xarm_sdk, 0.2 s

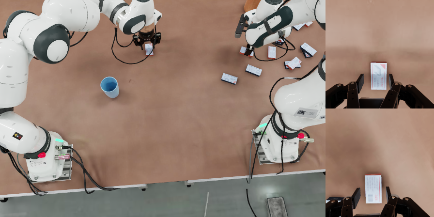R 432 -483 31, 0 0 -100, 90 -43 0, 58. L 488 36 32, 0 0 -100, 5 -100 0, 58. Camera -277 4 1184, 34 -2 -94, -8 -100 -1
right.set_servo_cartesian([432.4, -483.1, 31.0, 179.9, 0.3, 64.3])
right.set_gripper_position(554)
left.set_servo_cartesian([487.7, 36.0, 32.4, -179.8, 0.3, 2.8])
left.set_gripper_position(555)

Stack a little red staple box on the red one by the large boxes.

right.set_servo_cartesian([430.8, -482.9, 23.6, 179.9, 0.2, 64.3])
right.set_gripper_position(553)
left.set_servo_cartesian([485.9, 32.7, 22.9, -180.1, 0.3, 2.9])
left.set_gripper_position(547)
